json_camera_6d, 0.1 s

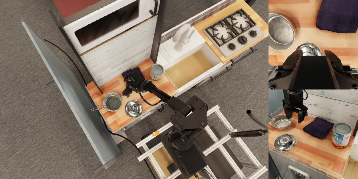R -10 12 817, -5 35 94, 86 -46 22, 38. Camera 882, 0 -29 -96
{"arm": {"position": [-0.010, 0.012, 0.817], "rotation": [-0.510, -0.814, 0.279, 0.859, -0.464, 0.217], "gripper": 0.038}}

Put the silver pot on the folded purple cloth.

{"arm": {"position": [-0.032, 0.021, 0.828], "rotation": [-0.525, -0.805, 0.277, 0.850, -0.478, 0.223], "gripper": 0.038}}
